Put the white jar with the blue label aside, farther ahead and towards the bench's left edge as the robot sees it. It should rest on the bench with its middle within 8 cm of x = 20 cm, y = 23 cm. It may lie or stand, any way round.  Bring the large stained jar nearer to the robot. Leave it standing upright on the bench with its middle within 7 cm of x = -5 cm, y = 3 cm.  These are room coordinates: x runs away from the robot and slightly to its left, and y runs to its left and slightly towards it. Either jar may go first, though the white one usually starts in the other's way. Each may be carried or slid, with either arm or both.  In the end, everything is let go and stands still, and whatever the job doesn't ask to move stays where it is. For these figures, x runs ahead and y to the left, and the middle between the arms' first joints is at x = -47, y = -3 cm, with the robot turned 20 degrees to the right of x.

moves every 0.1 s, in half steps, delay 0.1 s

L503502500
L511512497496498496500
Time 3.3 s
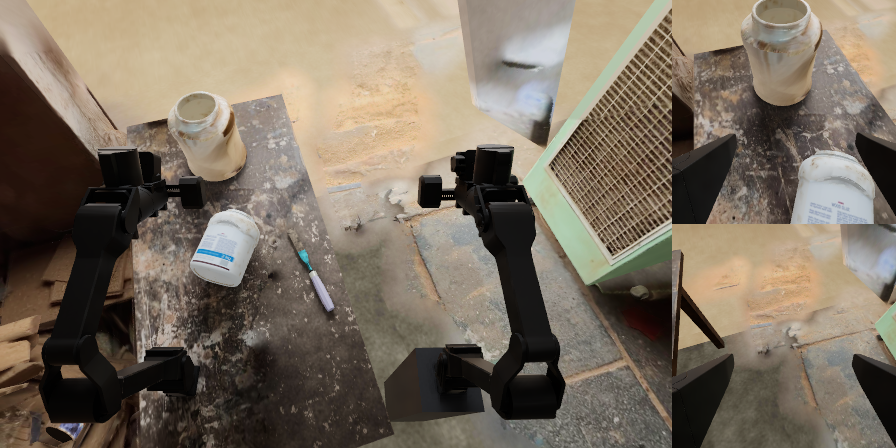C561 R561666371498565576600500503086 L410666368498566575600500502086

L521520493490494490500
L531530486485492484500
L540538480480490483500
L548544475477488483500
L551550469476484484500
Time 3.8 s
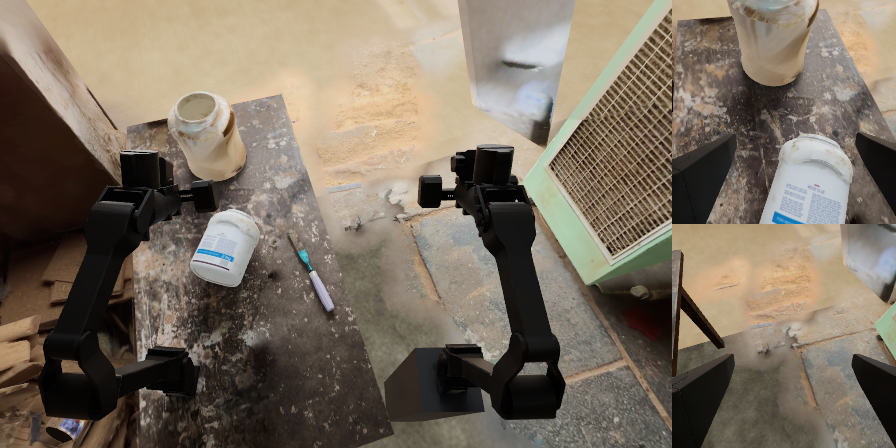C561 R561666371498565576600500503086 L417673365500574567599491509086

L551554461473482484500
L553554456473478487500
L551552449472478491500
L546548446473476496500
L540544444475476497500
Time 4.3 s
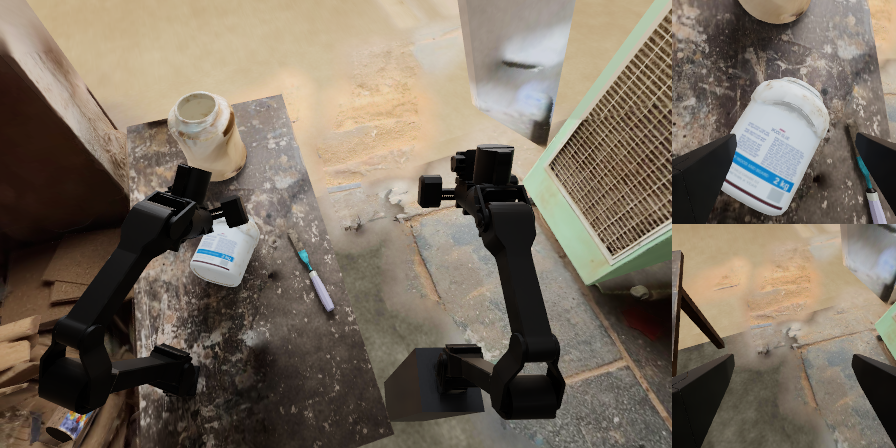C561 R561666371498564576600500503086 L430686354498587549595486528086

L534540444479476501500
L527536442482476504500
L521530445484478507500
L517524452489480508500
L512518458493482510500
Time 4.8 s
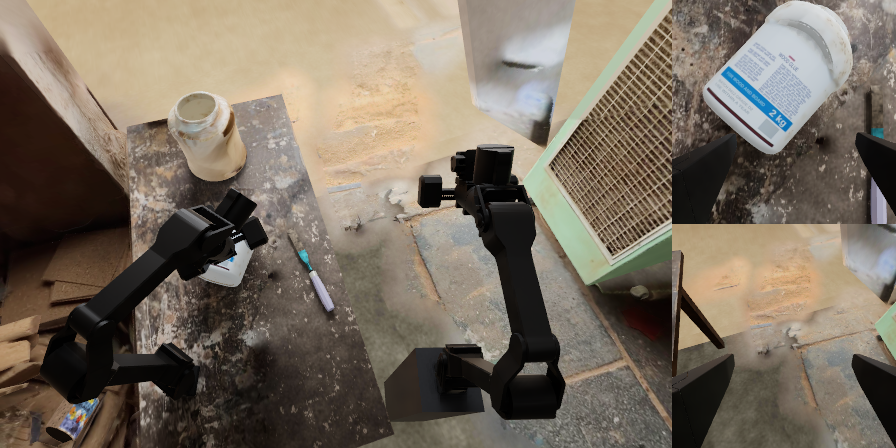C561 R561666371498564576600500503086 L437694339486593533588496548086

L509514463496486510500
L504510470497488508500
L504506479499492507500
L501504487499494504500
L501502496
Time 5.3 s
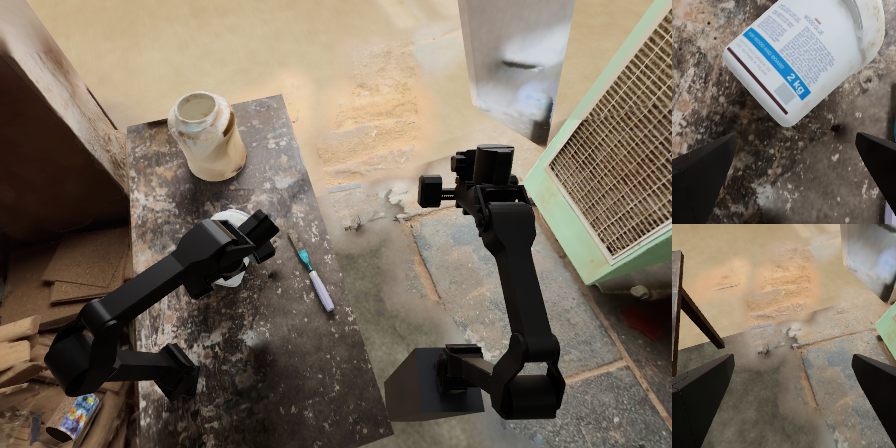C561 R561666371498564576600500503086 L439697332476593529582504557086

hold
hold
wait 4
L497512503
L497522506
L497528506500502500500
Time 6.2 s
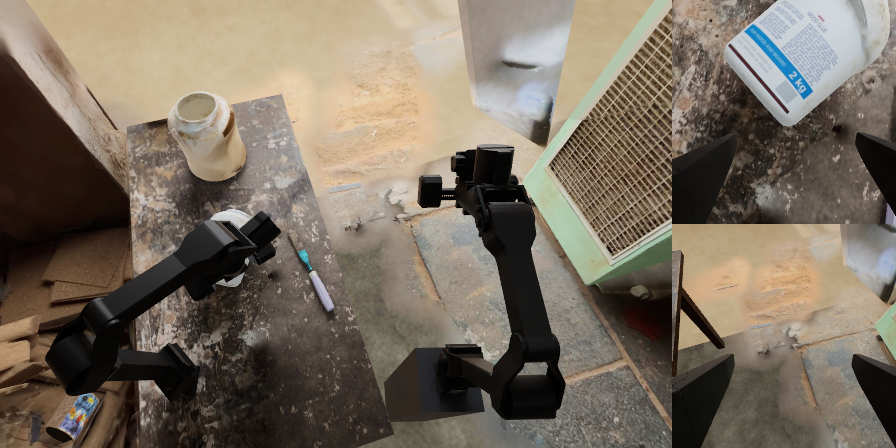C561 R561666371498564576600500503086 L439698332476593528581504558086

L496530504
L496530504
L496530504500502500500
L497518503
L499516501
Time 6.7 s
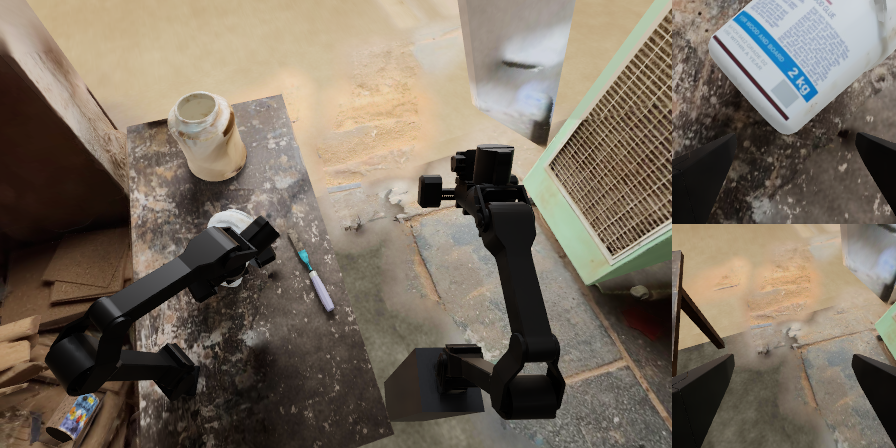C561 R561666371498564576600500503086 L438705333476593528582504557086

L496518501
L497524503
L499522504
L497520503500502500500
L499516501
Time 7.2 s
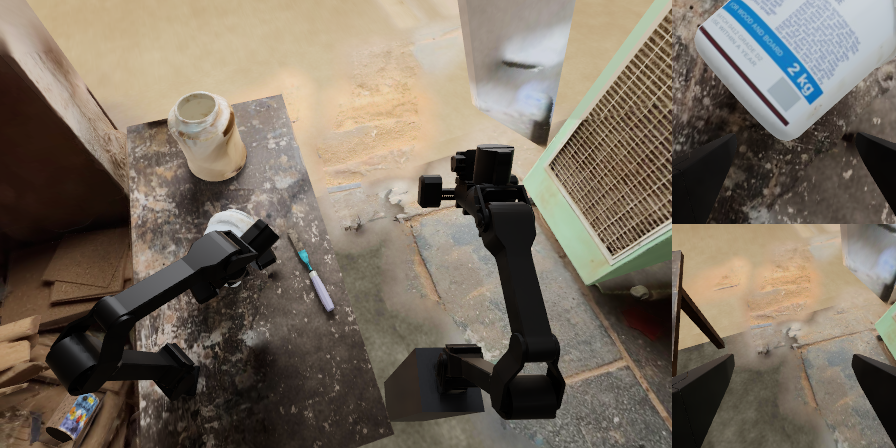C561 R561666371498564576600500503086 L437710334476593529583503556086

L497514503
L499514501
L499514501
L499512501
L497510500
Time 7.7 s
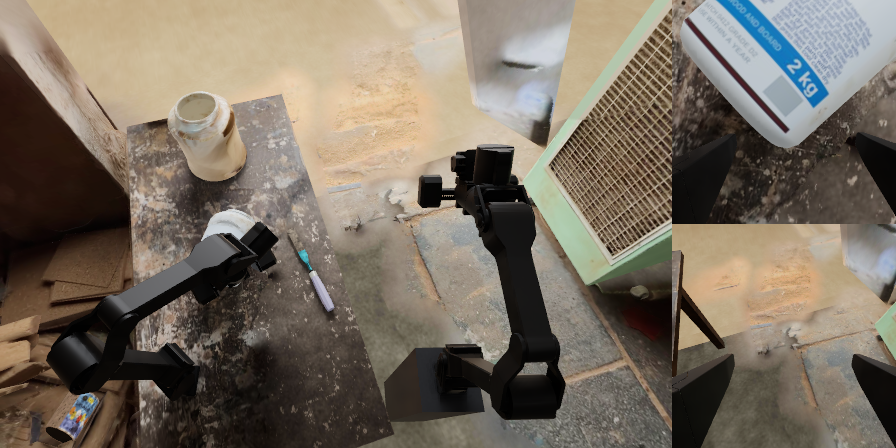C561 R561666371498564576600500503086 L437713334477593529583503556086

L497510500
L499510501
L499510501499502501500
L497510500
L499510499
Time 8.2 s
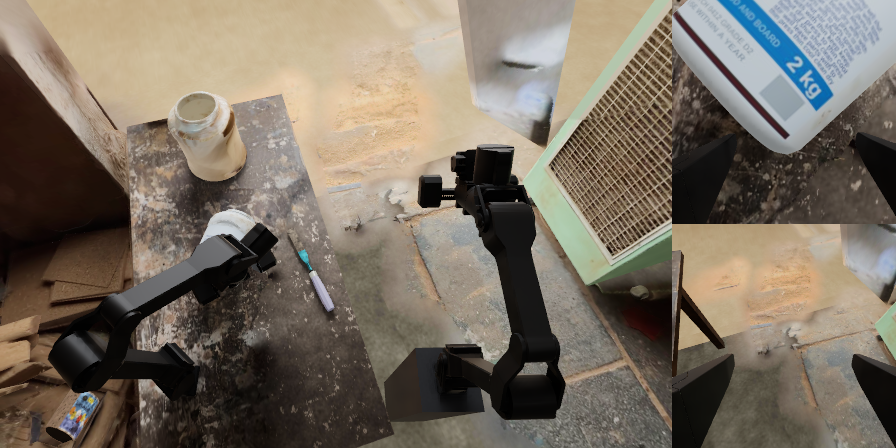C561 R561666371498564576600500503086 L437716335477593529583504555086

L497510500
L499510501
L499510501
L499510501
L500508500
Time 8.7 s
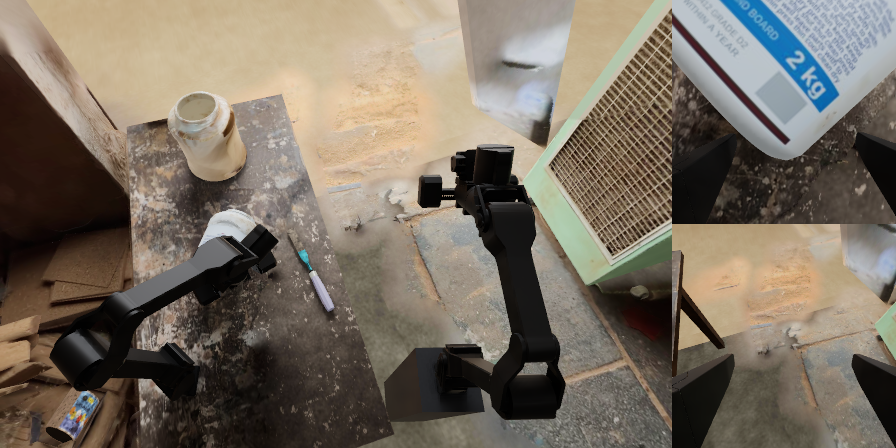C561 R561666371498564576600500503086 L436718335476593529583504555086

L499504499
hold
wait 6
L494502508
L484506518501498499500
L480506523501496499500
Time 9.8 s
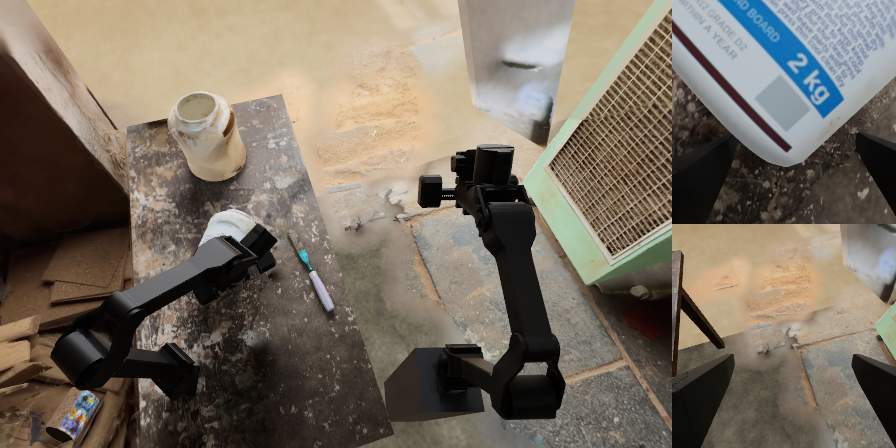C561 R561666371498564576600500503086 L435719337477593529583504555086

L487504515
L484502513500496500500
L480500517500494500500
L476500518500494500500
L476500518500494500500
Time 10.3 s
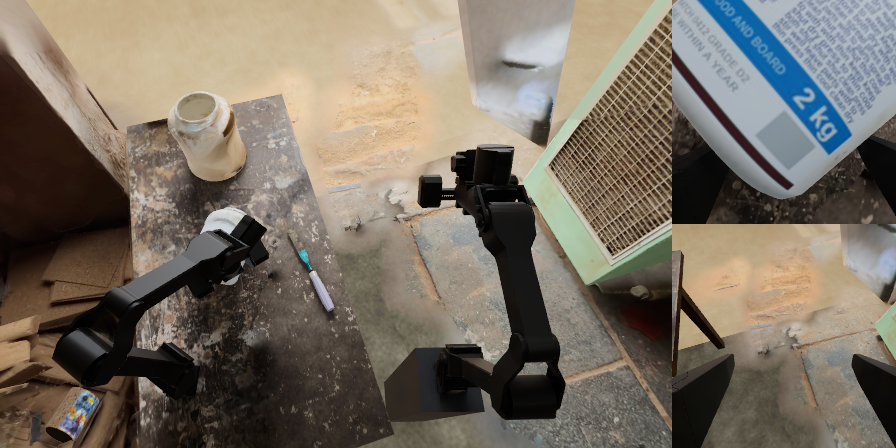C561 R561666371498564576600500503086 L431720340476593528581504558086

L474500517500494500500
L476500518500494500500
L477500520
L480500517500496500500
L480500517500494500500
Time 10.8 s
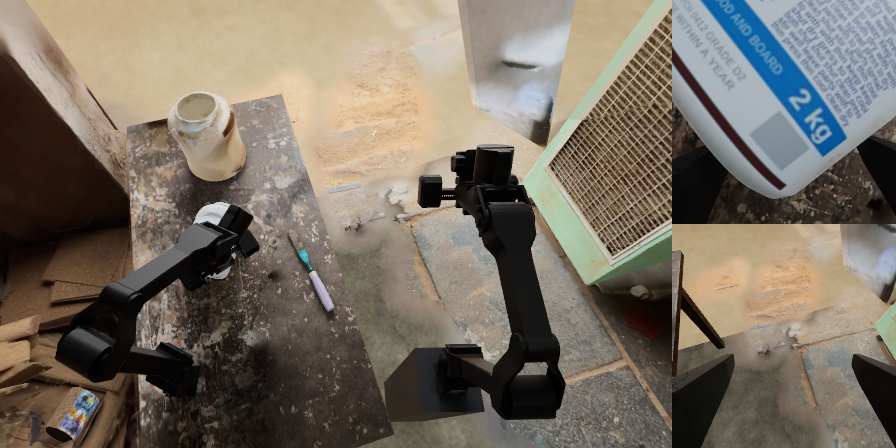C561 R561666371498564576600500503086 L425720345475593526579504562086

L482498518500494500500
L477500520500494500500
L477500520500494500500
L476500521
L477500520501494499500
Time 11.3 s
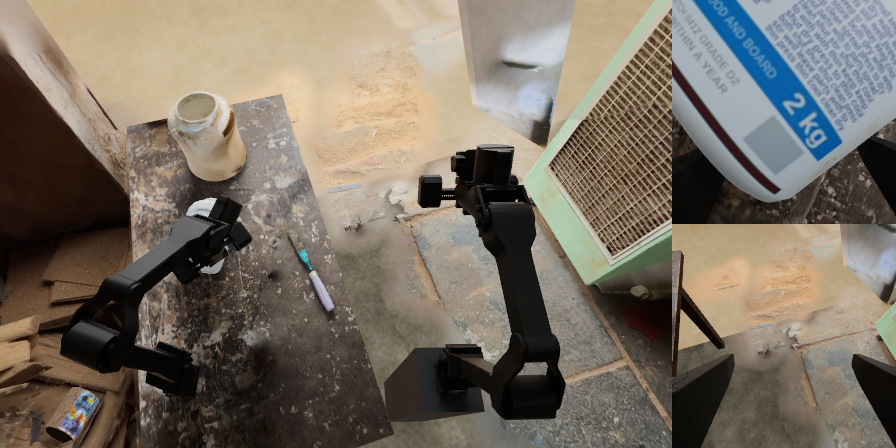C561 R561666371498564576600500503086 L420720349474593525575504566086

L477500520501494499500
L480500517
L480500520500496500500
L479500521500494500500
L477500523500494500500
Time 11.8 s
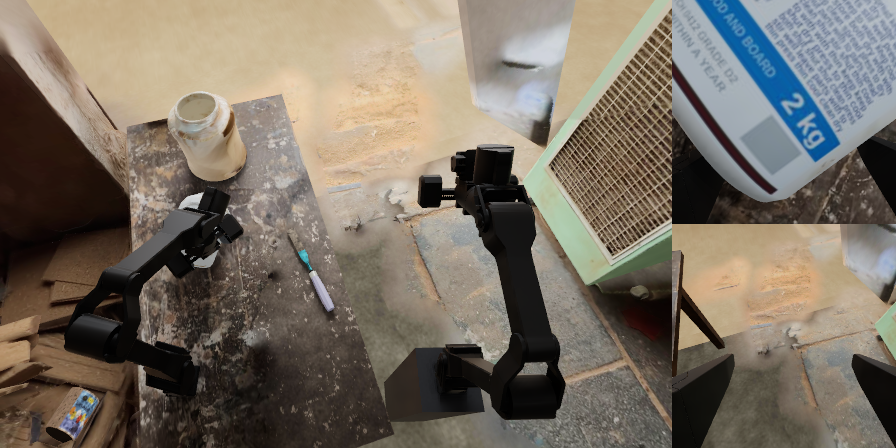C561 R561666371498564576600500503086 L414720353473593524573503569086

L479500521500494500500
L479500521500494500500
L477500520
L477500523501494501500
L482498521
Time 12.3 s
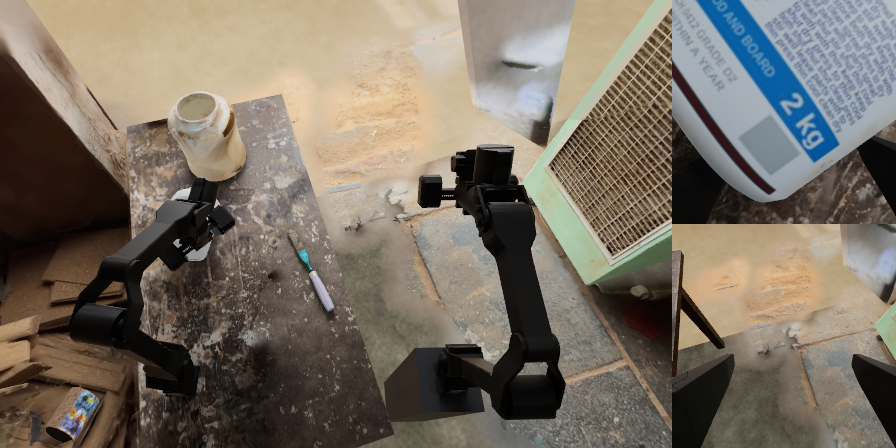C561 R561666371498564576600500503086 L409720358472593522569503572086

L480500520500494500500
L479500521
L480500523500494500500
L480500523500494500500
L477500523500494500500
